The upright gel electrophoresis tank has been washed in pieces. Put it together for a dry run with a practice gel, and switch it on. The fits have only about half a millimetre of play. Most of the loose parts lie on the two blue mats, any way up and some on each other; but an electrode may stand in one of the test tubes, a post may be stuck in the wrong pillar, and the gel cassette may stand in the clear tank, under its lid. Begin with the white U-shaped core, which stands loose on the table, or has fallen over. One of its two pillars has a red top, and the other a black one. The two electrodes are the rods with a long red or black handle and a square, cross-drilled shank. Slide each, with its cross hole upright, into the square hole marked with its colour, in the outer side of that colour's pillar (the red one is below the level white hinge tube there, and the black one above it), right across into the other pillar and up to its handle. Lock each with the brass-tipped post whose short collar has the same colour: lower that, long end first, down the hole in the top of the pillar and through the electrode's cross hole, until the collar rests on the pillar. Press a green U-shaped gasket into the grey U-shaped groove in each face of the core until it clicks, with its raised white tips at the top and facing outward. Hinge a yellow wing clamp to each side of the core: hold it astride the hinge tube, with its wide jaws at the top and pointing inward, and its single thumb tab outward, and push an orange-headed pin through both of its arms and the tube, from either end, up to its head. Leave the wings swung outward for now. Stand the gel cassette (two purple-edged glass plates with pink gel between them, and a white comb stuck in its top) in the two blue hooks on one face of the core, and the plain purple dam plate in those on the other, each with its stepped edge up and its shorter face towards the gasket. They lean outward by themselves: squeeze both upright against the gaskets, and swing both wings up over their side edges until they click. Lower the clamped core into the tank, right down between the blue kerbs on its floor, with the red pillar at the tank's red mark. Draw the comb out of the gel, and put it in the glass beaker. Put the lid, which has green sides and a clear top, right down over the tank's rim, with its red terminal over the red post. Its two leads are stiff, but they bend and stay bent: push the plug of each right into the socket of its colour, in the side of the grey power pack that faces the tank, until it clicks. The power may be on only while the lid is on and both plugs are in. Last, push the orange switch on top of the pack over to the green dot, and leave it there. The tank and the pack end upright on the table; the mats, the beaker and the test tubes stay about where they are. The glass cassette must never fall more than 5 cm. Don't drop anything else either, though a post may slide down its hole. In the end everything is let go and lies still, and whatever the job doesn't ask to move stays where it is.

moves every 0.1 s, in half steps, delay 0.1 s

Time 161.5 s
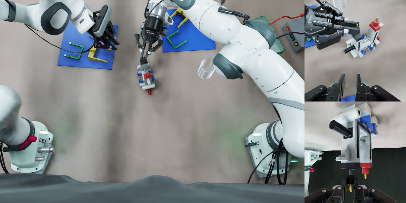C572 R495748378473525407596498472015e582691357 L466745391553583481468498405024e345635346

R494508513
R492500512
R490492508
R488488504
R490488501
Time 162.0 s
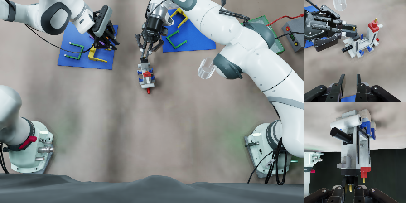C572 R496750380473525407596498472015e583695359 L466745391553583481468498405024e345635346

R491490499
R494492498
R497494498
R497496498
hold
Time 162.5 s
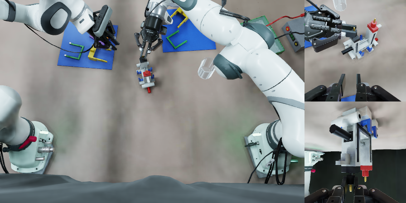C572 R495749380473525407596500472015e583696359 L466745391553583481468498405024e345635346

hold
hold
hold
hold
hold
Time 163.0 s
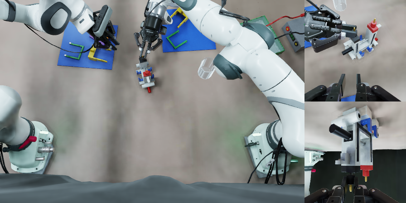C572 R494749380473526407596500472015e583696359 L466745391553583481468498405024e345635346

hold
R501500498498500499514
R503500499498500499510
R503500499498500499510
R503500499500500500505
hold
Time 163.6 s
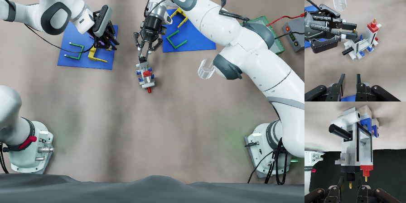C572 R494749380473526407596499472026e583695359 L466745391553583481468498405024e345635346

hold
hold
hold
hold
hold
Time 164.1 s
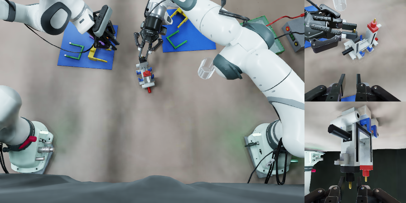C572 R494749380472525407596499471025e583695359 L466745391553583481468498405024e345635346

hold
hold
R501504498
R502504501
hold
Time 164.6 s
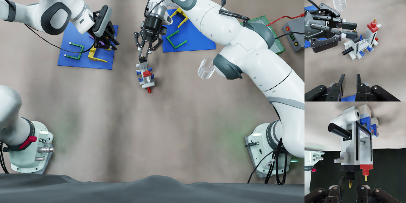C572 R494749380472525407596499471025e583695359 L466745391553583481468498405024e345635346

hold
hold
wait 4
L491504503491488506540
L481510504482478512540
L472514506475468520540
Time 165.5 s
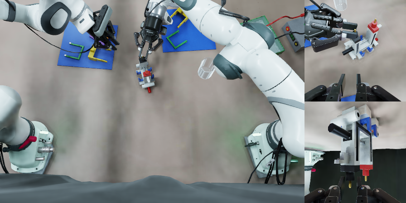C572 R494749380473525407596500471025e583695359 L466745391553583481470497405031e345634346

L466516509472464525540
L465514510471462526537
L465510513472460529524
L469508515473460530511
L471508515475460531500
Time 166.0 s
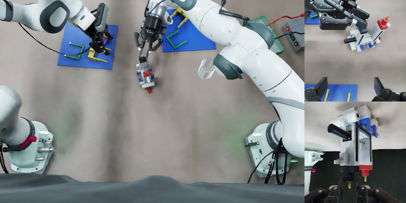C572 R495749380473525407596499472025e583695359 L459749392548585478495478403087e348632344

L474506514476460530500
L474506514476458530500
L474504514479458529500
L474504514479458529500
L475504513480456527500
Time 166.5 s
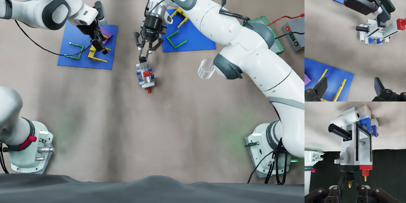C572 R495749380473526407596500472025e583695359 L453752393539589476525465410088e355627340

L475502513480456527500
L475502513483456527500
L476500511483456527500
L476500511484454525500
L477498509484454525500
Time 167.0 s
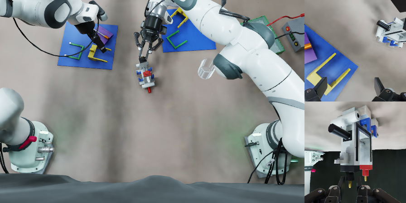C572 R495749380473526407596500472025e583695359 L447756395531592477555463425088e362625338

L476498508485454524500
L476498508486454525500
L476498508488454523500
L476498508489454524500
L474498507489452524500
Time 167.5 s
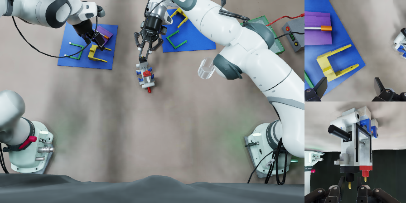C572 R495749380473526407596500472025e583695359 L441758397524595478580468449087e367623336

L472500506489452524500
L470500507492454523500
L470502507494454524500
L467504507494454524500
L465506506495454526500
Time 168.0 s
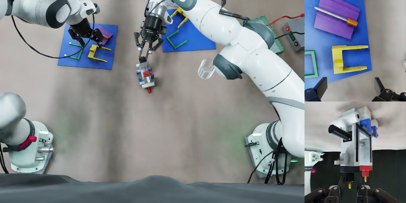C572 R495749380473526407596500472025e583695359 L437760399519596480595477479087e370623335

L463508505496454524500
L463508505498454522500
L463508505500454522500
L462510504500452522500
L462510504503452521500
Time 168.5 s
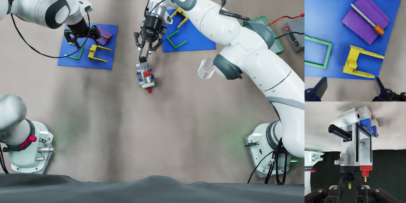C572 R495749380473526407596500472025e583695359 L431763401513597482599489511087e372623335

L463512502503452521500
L463510502504452519500
L463510502504452519500
L463510502505452518500
L460510503505452518500
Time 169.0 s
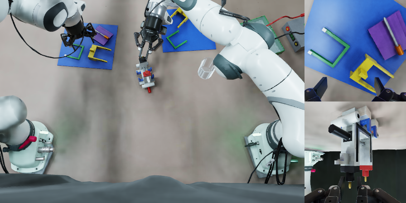C572 R495749380473526407596500472025e583695359 L425765403508599486590498543087e373622334

L461512501506452516500
L461512501507450514500
L461510501506450513500
L461510501506450513500
L461510501507450512500
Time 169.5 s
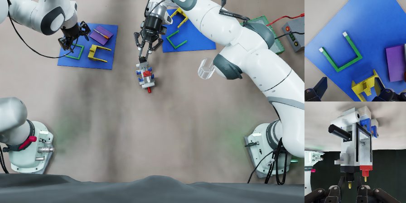C572 R495749380473526407596500472025e583695359 L419768404505600491571502571087e374622334

L461510501507450512500
L472506496506466509500
L472504496505470508500
L476504496505472508500
L473504497505470508500
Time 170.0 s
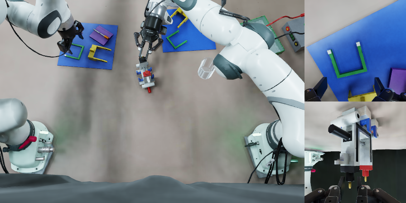C572 R495749380473526407596500472025e583695359 L414771406503600496549502587087e374622334

L473504497505472508500
L474504495506472506500
L474504495506472506500
L477502495506476506500
L483500494503486507500
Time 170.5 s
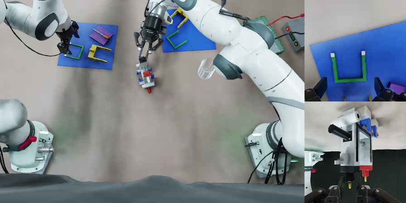C572 R495749380473526407596500472025e583695359 L410772407502600499530500595087e374622335

L488498492501494506500
L491496492
L494496491
L493496493
L494496491
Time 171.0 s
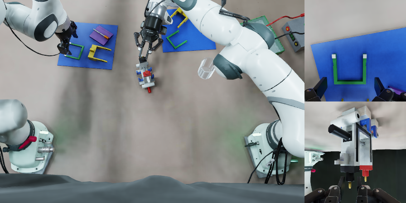C572 R495749380473526407596500472025e583695359 L409773407502600500526499597087e374622334

L494496491
L494496494
L496498495
L495498497
hold
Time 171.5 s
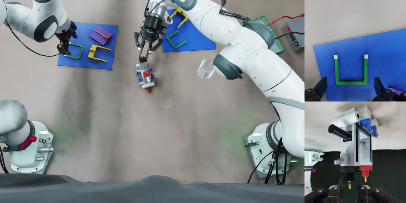C572 R495749380473526407596500472025e583695359 L409772406500600501526499596087e375622333

hold
hold
hold
hold
R503470514498500499512
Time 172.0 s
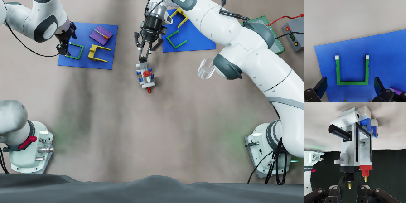C572 R495749380473526407596500472025e583695359 L408772405500600500526500597087e375622333

R508440529498500499512
R512402534500500500512e526500522
R514376533e527486520
R510360521
R506348509
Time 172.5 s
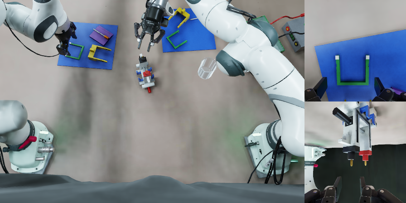C572 R496736385472526408596499471037e586694361 L408772405500600500526500597087e375622333

R501388498
R500430493
R500472493
R501496491494498501500
R502502489493498500500
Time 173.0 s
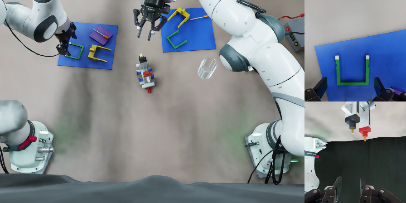C572 R496720386472528408596500471037e588688362 L408772405500600500526500597087e375622333

R501502491494498501500
R502498494
R499496497
R499494497
R500496500
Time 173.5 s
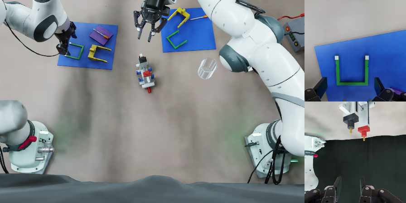C572 R496720385473526407596499472037e587688362 L408772406500600500526500597087e375622333

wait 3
R500500500e498490496
R496502502505500503500e496484495
R493506503510500507500e494474491
R487512506518500512500e490462486
R481520507528498516500e487446480
R481526507536494518500e484434473
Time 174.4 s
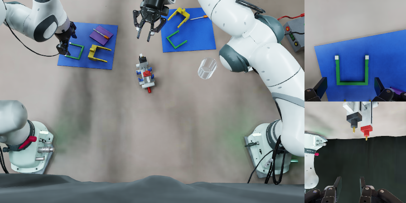C572 R495720386472527408596504472037e587687361 L408772406500600500526500597087e375622333

R483528504544490521500e483422468
R484528502548486526500e483412463
R490532501553480529500e483402456
R497530498557474530500e488396449
R503530495560466532500e493392445
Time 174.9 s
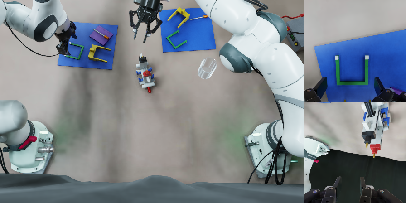C572 R491725387472545415595525482037e584677356 L408772406500600500526500596087e375622333

R509528494562458533500e498388441
R515524491565448535500e502388437
R523520491566440533500e507390433
R525514490569430533500e514390430
R528506490569422533500e521392428
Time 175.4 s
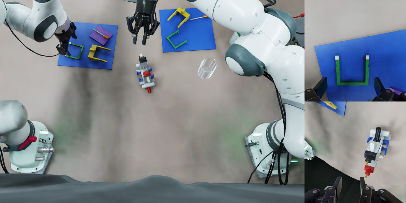C572 R491731386482570431587544521037e583660347 L408772406500600500526500596087e375622333

R527498491568416532500e526396426
R526490493566410531500e531400427
R525484495564408527500e535408427
R522478495560406525500e540414431
R518472495558404521500e542422435
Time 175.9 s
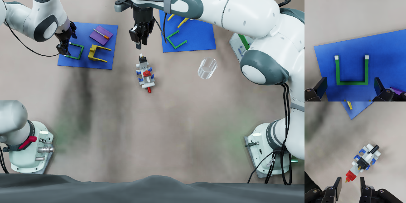C572 R494731384495590457553539576037e586645335 L408772406500600500526500596087e375622333

R512466496555406519500e543430437
R507462497551410516500e542438442
R502460497546418513500e541446448
R498462499541426510500e538454456
R497464501536436507500e534462462
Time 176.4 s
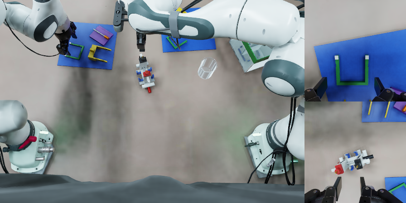C572 R495726380501599484502516599037e592634325 L408772406500600500526500596087e375622333

R495470504532448506500e527472472
R495474508523462505500e520480480
R494480513518474505500e515486488
R495484518514482504500
R494484520512488503500
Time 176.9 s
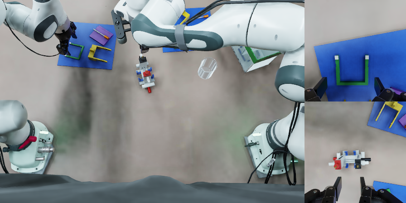C572 R495723378501600494479506598037e595630321 L408772406500600500526500596087e375622333

R492486519512490503500
R491484521511490502500
R493484515508492503500
R495488508506494502500
R496492507
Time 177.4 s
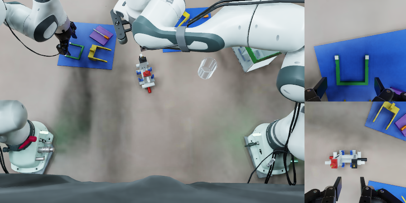C572 R495722380500600499474501597037e596629320 L408772406500600500526500596087e375622333

R498498503
hold
R501504503
R501504503
hold
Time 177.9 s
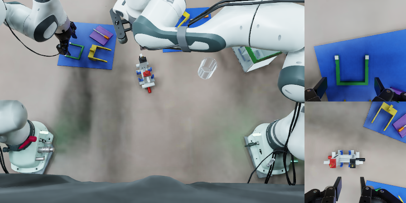C572 R494721381500600500473500596037e596629320 L408772406500600500526500596087e375622333

hold
R498504499
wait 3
R497524501
R497548501
R498570499
R500582500
R500560500
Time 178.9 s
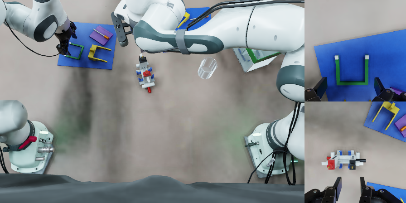C572 R494727381500600500473500596037e595630321 L408772406500600500526500596087e375622333

R499552502
R497542501
R497540501
R499530502
R499528502
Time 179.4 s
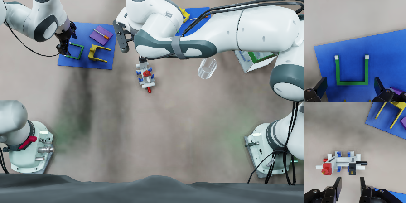C572 R494737380500600500473500596037e593632322 L408772406500600500526500596087e375622333

R499524502
R499522502
R499522502
R499522502
R499522502
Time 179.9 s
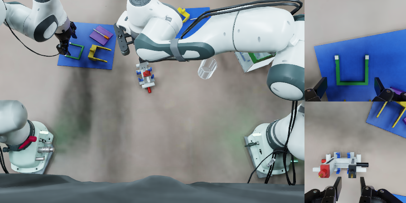C572 R494742380500600500473500596037e592633323 L408772406500600500526500596087e375622333

R499520502
R498514503
R498510503
R498504503
hold
